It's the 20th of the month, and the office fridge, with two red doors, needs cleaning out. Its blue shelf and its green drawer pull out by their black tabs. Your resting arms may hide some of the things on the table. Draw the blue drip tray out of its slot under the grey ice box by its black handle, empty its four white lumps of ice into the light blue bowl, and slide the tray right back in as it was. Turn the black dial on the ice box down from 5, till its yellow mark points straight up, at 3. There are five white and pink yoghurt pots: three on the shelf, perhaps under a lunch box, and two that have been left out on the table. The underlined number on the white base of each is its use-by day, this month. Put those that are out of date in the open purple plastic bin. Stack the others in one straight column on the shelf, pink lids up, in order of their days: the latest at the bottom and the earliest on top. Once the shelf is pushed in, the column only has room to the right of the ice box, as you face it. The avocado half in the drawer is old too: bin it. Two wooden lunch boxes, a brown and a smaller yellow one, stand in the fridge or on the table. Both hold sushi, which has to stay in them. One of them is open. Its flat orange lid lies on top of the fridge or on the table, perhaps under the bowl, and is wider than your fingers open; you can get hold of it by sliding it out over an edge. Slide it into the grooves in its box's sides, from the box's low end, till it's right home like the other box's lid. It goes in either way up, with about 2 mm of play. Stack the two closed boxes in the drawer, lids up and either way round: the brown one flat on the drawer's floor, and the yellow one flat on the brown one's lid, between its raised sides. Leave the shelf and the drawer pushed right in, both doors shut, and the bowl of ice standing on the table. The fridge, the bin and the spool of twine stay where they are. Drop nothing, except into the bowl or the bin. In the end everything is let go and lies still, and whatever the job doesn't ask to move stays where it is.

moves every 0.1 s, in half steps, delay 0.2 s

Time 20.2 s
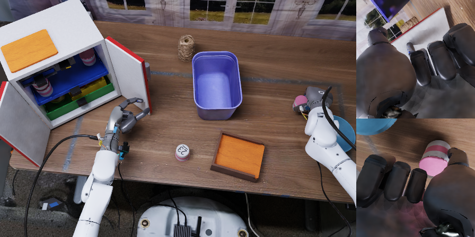C564 R622772401502599514431511428048e624693275 L472750385588518545452539579046e436724239

R464422506502494500490
R437418512506490497490
R423432510504488500490
R426448505502488500490
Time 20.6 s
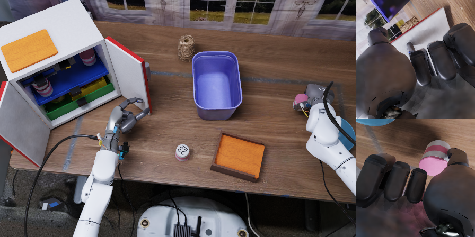C564 R616761399502599513433510426048e626690275 L472750385588518545452539579046e436724239

R436450506502490500490
R434450506504492500490
R433450509504490500490
R428452507502490502490
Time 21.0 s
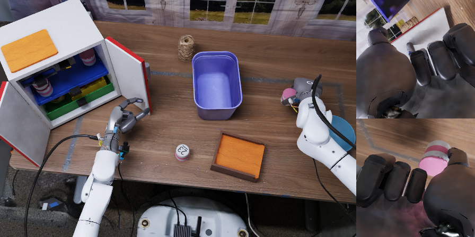C564 R603753399501599513438511422048e626689277 L472750385588518545452539579046e436724239

R432450507502490500490
R430450507504490500490
R428450507504490500490
R456466506502494500490
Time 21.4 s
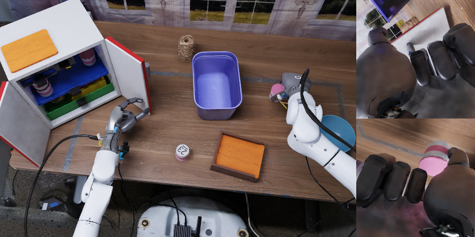C564 R590746399500599513443510418048e625687280 L472750385588518545452539579046e436724239

R456464506502494500490
R448460505502492500490
R428450507504488502490
R430448507504490502490
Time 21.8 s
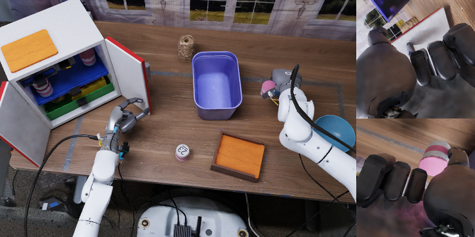C564 R580741399499599512447510415048e623686284 L472750385588518545452539579046e436724239

R432450505502490500490
R430450505502490500490
R456462506504494500490
R458462506504494500490
